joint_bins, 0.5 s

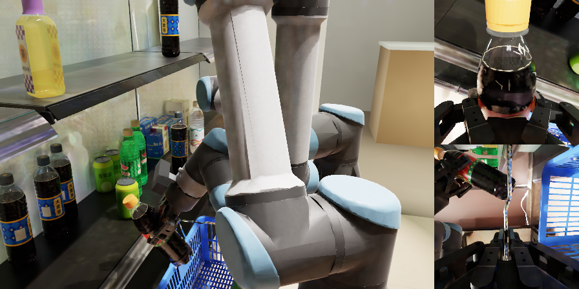R joints -223 -6 114 -297 44 96, 299 -102 22, -1 99 -11, 0 -11 -99, 6. L joints -237 -62 152 -200 -60 -73, 417 82 96, 58 2 -81, 30 -93 19, 59. Camera 77 765 584, 25 -91 -34, -97 -26 0

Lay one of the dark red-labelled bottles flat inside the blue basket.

128 128 128 128 128 128 0 123 129 119 160 125 68 56
